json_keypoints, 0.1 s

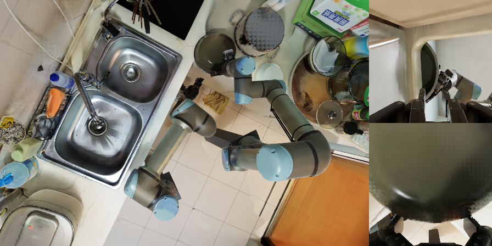R 448 -276 219, 5 -1 -100, -13 -99 0, 87. L 436 -192 73, 28 -29 91, -62 67 41, 27. Camera 474 201 1553, -14 -14 -98, -39 -90 19
{"right": {"points": [441.6, -275.0, 339.3, 455.2, -222.7, 219.4, 440.9, -329.1, 219.5]}, "left": {"points": [401.9, -157.3, -37.1, 420.9, -176.7, 82.2, 450.3, -208.3, 63.0]}}

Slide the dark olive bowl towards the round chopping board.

{"right": {"points": [466.0, -277.6, 340.2, 479.6, -225.2, 220.4, 465.1, -331.8, 220.4]}, "left": {"points": [402.0, -157.4, -37.2, 421.0, -176.9, 82.0, 450.2, -208.2, 63.1]}}
